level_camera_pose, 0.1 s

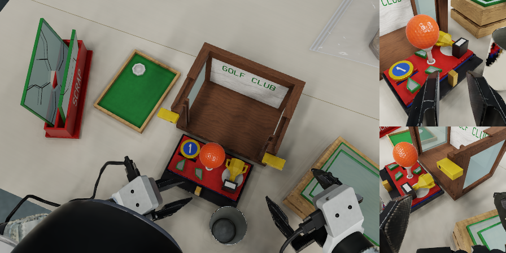R 161 569 119, -45 42 79, 87 0 50, 83. L -13 607 120, 88 31 37, 38 1 -92, 27. Camera 681, 0 93 36, 100 0 0
R540642280455542579587500550083 L497652280588531537538501408027

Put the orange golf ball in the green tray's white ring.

L498647287591527532533500406028
